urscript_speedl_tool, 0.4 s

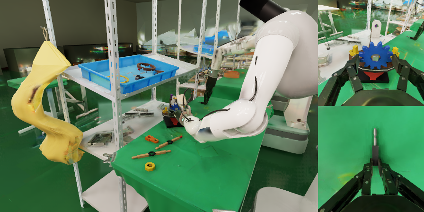R 392 537 1493, -13 98 12, 66 0 75, 13. L 104 419 1045, -12 18 98, 99 -9 13, 72. Camera 551, 0 35 94, 100 0 0

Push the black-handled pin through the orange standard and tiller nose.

speedl(in_tool([-0.002, 0.000, 0.001, 0.00, 0.00, -0.01]), a=5) # right
rq_move(255) # right
speedl(in_tool([0.003, -0.002, 0.004, -0.02, 0.00, -0.02]), a=5) # left
rq_move(94) # left
